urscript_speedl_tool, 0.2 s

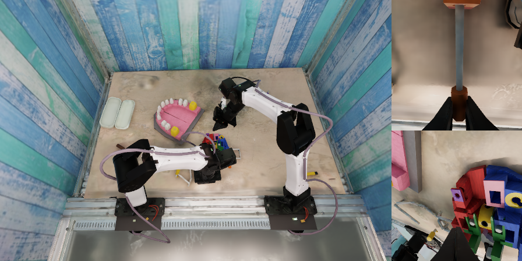R 67 828 490, -50 84 -21, 86 46 -21, 0. L 27 888 278, 0 100 2, 100 -1 10, 12. Camera 924, -2 86 50, 100 2 0

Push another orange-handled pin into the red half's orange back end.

speedl(in_tool([0.055, -0.054, 0.050, -0.23, 0.16, 0.47]), a=5) # right
rq_move(255) # right
speedl(in_tool([0.000, 0.000, 0.000, 0.00, 0.00, 0.00]), a=5) # left
rq_move(241) # left
